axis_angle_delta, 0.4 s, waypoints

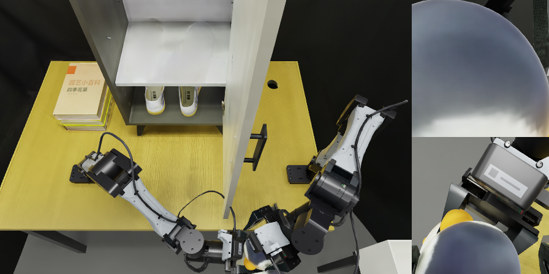R -296 -128 269, -27 60 -76, 88 46 5, 97. L -309 -141 211, -9 -99 8, -99 10 9, 61. Camera -414 0 998, 51 0 -86, 0 -100 0

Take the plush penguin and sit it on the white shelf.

right position: 1.8 -5.6 2.2; rotation: 0.47 0.86 0.21 6.0; gripper: 9.8
left position: -0.6 4.0 0.4; rotation: -0.13 -0.89 -0.45 3.3; gripper: 2.0
